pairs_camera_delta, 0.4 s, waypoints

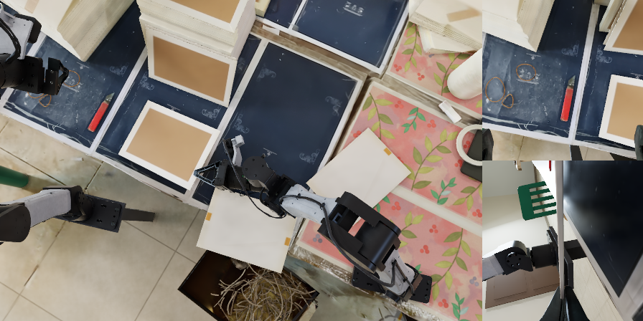R -107 33 1000, -95 -10 29, 26 26 93, 2. L -407 -189 792, 10 -29 95, 97 23 -4, 98. Camera 1062, 0 -17 -99

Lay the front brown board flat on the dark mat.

R: position x=-2 y=+10 z=-15 rotation rx=-0.3 ry=-1.4 rz=-1.6 grip=-2 | L: position x=+0 y=+0 z=+0 rotation rx=+0.0 ry=+0.0 rz=+0.0 grip=+1
